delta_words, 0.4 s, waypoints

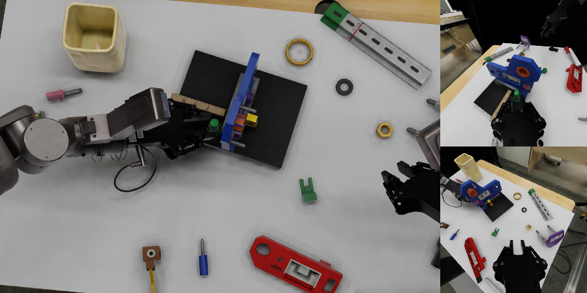R 252 963 161, -37 78 51, 86 8 51, 20. L -24 1034 247, 87 47 18, 20 1 -98, 24. Camera 1087, 0 98 20, 100 0 0

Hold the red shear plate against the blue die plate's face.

R left 9 down 23 near 60 tipaway 3 ccw 8 tipright 9 open 1 L left 24 up 13 near 6 tipaway 0 open 1
